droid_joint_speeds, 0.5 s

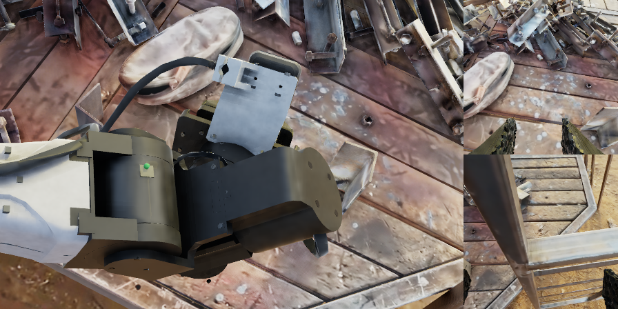R joints -18 53 65 -48 -15 -11, 281 -273 310, 82 1 -57, 1 -100 0, 94. L joints -54 73 51 -27 -51 -46, 291 54 209, 87 12 -48, 17 -98 6, 35. Camera 1 -5 713, 43 10 -90, 48 -87 13

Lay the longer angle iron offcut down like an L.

[0.00, 0.00, 0.00, 0.00, 0.00, 0.00, 0.00, -0.43, 1.20, 0.38, 0.47, -0.47, -0.22, 0.64]
